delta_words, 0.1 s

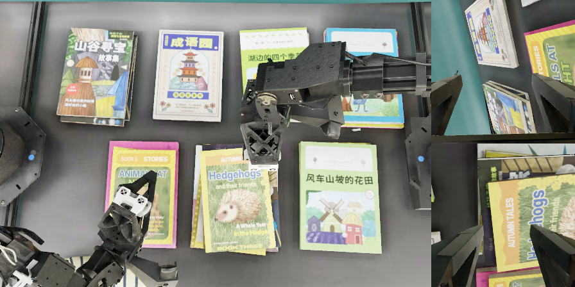R 65 693 180, 1 99 -13, 1 -13 -99, 40. L -127 694 98, 39 46 80, -23 89 -40, 60. Camera 809, -2 97 25, 100 2 0

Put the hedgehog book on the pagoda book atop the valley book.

R left 11 up 1 away 2 tipleft 1 close 1 L right 33 up 15 near 35 cw 4 tipright 3 open 1
